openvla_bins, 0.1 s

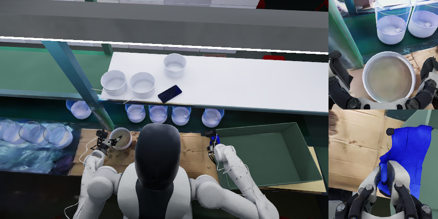R 322 248 1227, -5 1 100, 98 -18 5, 9. L -362 166 1270, 31 -68 66, 95 27 -16, 120. Camera 1404, 0 -49 -87

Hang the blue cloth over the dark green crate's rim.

128 129 131 129 130 128 0 128 128 128 128 128 128 255
